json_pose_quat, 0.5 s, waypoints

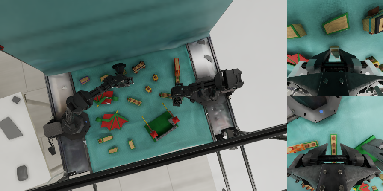R 9 -262 69, -11 -24 -97, -92 39 1, 49. L 190 86 15, 0 0 -100, -8 -100 0, 30. Camera -94 22 1495, 12 -4 -99, -24 -97 1
{"right": {"position": [0.009, -0.262, 0.069], "rotation": [0.112, 0.549, -0.826, 0.071], "gripper": 0.049}, "left": {"position": [0.190, 0.086, 0.015], "rotation": [0.002, -0.999, 0.038, -0.001], "gripper": 0.030}}

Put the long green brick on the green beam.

{"right": {"gripper": 0.050}, "left": {"position": [0.137, 0.094, 0.069], "rotation": [0.002, -0.985, 0.171, -0.001], "gripper": 0.000}}
